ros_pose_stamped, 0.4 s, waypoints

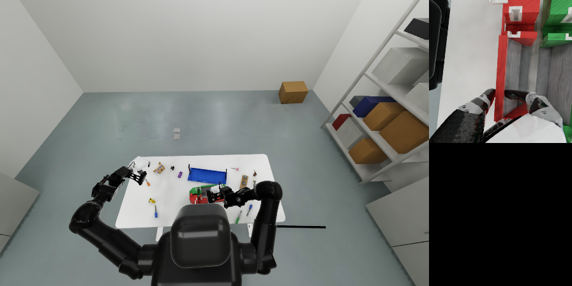R 346 -58 74, -23 32 -92, 97 17 -19, 10, tips -1 130 191, -1 163 210, -15 121 160, -37 126 155, -59 132 151. L 512 375 184, 19 -9 -98, 89 -41 21, 30, tips 5 104 200, 7 168 213, 18 115 159, 40 119 155, 62 123 151. Camera -51 -45 1141, 63 -3 -77, -3 -100 2
right_pose: {position: {x: 0.3458, y: -0.0580, z: 0.0736}, orientation: {x: -0.643, y: -0.738, z: -0.045, w: 0.197}}
right_gripper: {position: 0.0096}
right_thumb: {thumb_x: -0.0006, thumb_y: 0.1302, thumb_z: 0.1906}
right_index: {index_x: -0.0011, index_y: 0.1631, index_z: 0.2105}
right_middle: {middle_x: -0.0155, middle_y: 0.1206, middle_z: 0.1595}
right_ring: {ring_x: -0.0370, ring_y: 0.1263, ring_z: 0.1545}
right_little: {little_x: -0.0585, little_y: 0.1324, little_z: 0.1506}
left_pose: {position: {x: 0.5115, y: 0.3748, z: 0.1842}, orientation: {x: 0.838, y: 0.536, z: 0.056, w: 0.087}}
left_gripper: {position: 0.0297}
left_thumb: {thumb_x: 0.0055, thumb_y: 0.1039, thumb_z: 0.2000}
left_index: {index_x: 0.0070, index_y: 0.1678, index_z: 0.2128}
left_middle: {middle_x: 0.0183, middle_y: 0.1147, middle_z: 0.1592}
left_ring: {ring_x: 0.0405, ring_y: 0.1193, ring_z: 0.1551}
left_little: {little_x: 0.0623, little_y: 0.1232, little_z: 0.1511}

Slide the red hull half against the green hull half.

right_pose: {position: {x: 0.3616, y: -0.0564, z: 0.0692}, orientation: {x: -0.641, y: -0.744, z: -0.057, w: 0.182}}
right_gripper: {position: 0.0000}
left_pose: {position: {x: 0.5116, y: 0.3747, z: 0.1844}, orientation: {x: 0.837, y: 0.537, z: 0.056, w: 0.087}}
left_gripper: {position: 0.0347}
left_thumb: {thumb_x: 0.0055, thumb_y: 0.1042, thumb_z: 0.2000}
left_index: {index_x: 0.0070, index_y: 0.1675, index_z: 0.2128}
